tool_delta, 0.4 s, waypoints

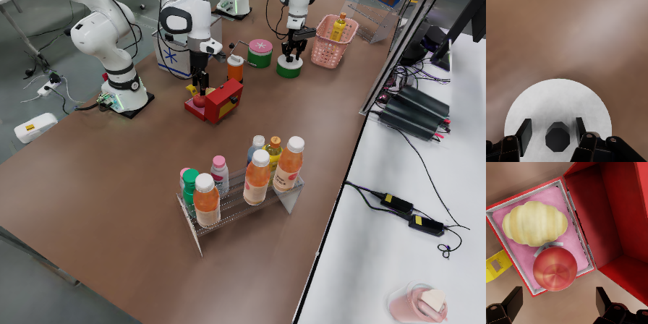R -152 757 931, -7 98 -20, 47 -14 -87, 83. L 304 799 1264, 6 99 -13, -90 0 -44, 55. Camera 877, 4 81 59, 100 -5 0

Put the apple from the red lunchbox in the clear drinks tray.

R503503498495502496501 L491511454496503513499
